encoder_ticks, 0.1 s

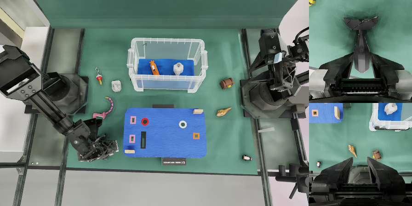R joints 16 -46 24 -6 86 14, -27 -274 311, 0 42 -91, 100 1 0, 30. L joints -51 13 31 1 50 -158, -252 260 19, 7 3 -100, 29 -96 -1, 29. Camera -302 24 873, 30 2 -95, 2 -100 -1
2230,1530,2326,1979,3030,2205,30,1463,2197,2401,2061,2621,250,29

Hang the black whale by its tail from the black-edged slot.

2230,1530,2326,1979,3030,2205,30,1459,2165,2385,2065,2668,249,0
